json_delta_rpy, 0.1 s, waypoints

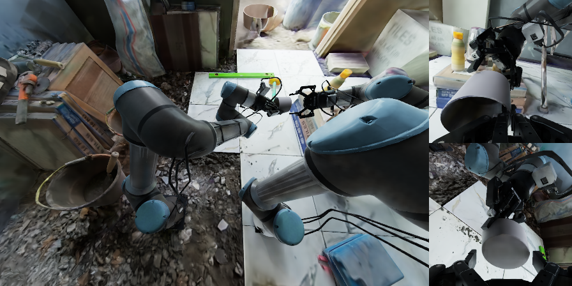R 547 -341 268, 24 81 -53, 73 21 65, 88. L 510 -295 254, -7 -93 -35, -98 1 18, 7. Camera 80 14 758, 42 4 -91, 6 -100 -1

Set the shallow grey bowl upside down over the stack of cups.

{"right": {"position": {"x": 2.0, "y": 9.8, "z": -4.3}, "rotation": {"roll": -0.1, "pitch": -0.1, "yaw": -0.1}, "grip": 0.54}, "left": {"position": {"x": -0.4, "y": 0.3, "z": -0.2}, "rotation": {"roll": 0.1, "pitch": 0.2, "yaw": 0.0}, "grip": 0.00}}
